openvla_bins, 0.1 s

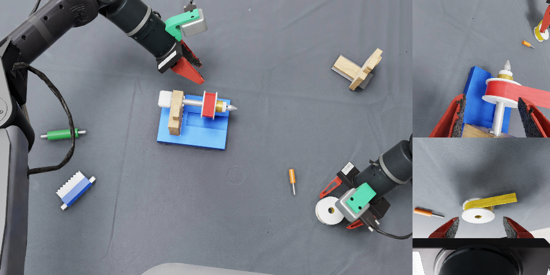R 257 137 881, -49 58 66, 65 74 -18, 71. L -20 -124 855, 67 49 57, 11 68 -72, 46. Camera 921, 0 -22 -97

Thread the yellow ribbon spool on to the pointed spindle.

127 130 131 128 128 128 189 128 128 128 128 128 128 120
